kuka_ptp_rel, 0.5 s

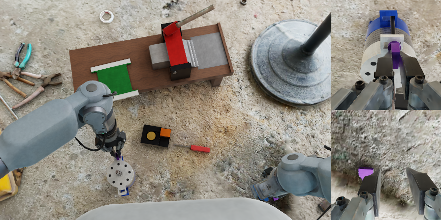R joints -15 19 -83 110 -14 -30 -34, 166 -329 90, -2 -4 -100, 94 34 -3, 30. L joints 24 -48 43 -92 -153 34 -81, 282 152 142, -33 -6 -94, 15 -99 1, 8. Camera 104 7 1197, 29 -2 -96, -5 -100 0

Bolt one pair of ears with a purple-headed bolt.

R: PTP_REL {A1 -4.20, A2 -1.16, A3 -1.02, A4 -2.90, A5 -0.43, A6 -3.44, A7 6.89}
R: GRIP(29.6)
L: PTP_REL {A1 -4.66, A2 0.83, A3 6.48, A4 -0.02, A5 -1.31, A6 -1.55, A7 3.74}
L: GRIP(0.0)
